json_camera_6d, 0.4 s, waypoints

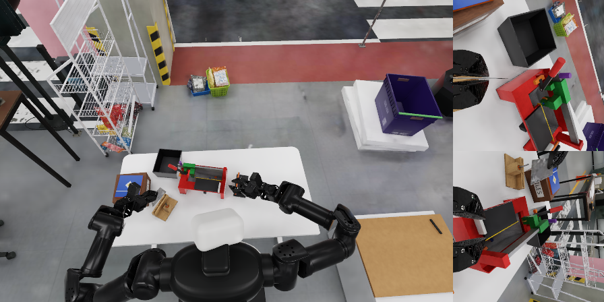R 29 179 1338, -77 -11 63, 50 -73 47, 27. L -383 230 1339, 44 -18 88, 82 49 -31, 2. Camera 1424, 0 -55 -84
{"right": {"position": [0.029, 0.179, 1.338], "rotation": [-0.407, -0.677, -0.613, 0.497, -0.727, 0.474], "gripper": 0.027}, "left": {"position": [-0.383, 0.230, 1.339], "rotation": [0.374, -0.855, -0.359, 0.818, 0.487, -0.306], "gripper": 0.002}}

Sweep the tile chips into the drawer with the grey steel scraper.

{"right": {"position": [0.029, 0.179, 1.338], "rotation": [-0.407, -0.677, -0.613, 0.497, -0.727, 0.473], "gripper": 0.028}, "left": {"position": [-0.393, 0.259, 1.367], "rotation": [0.279, -0.902, -0.328, 0.899, 0.365, -0.240], "gripper": 0.000}}
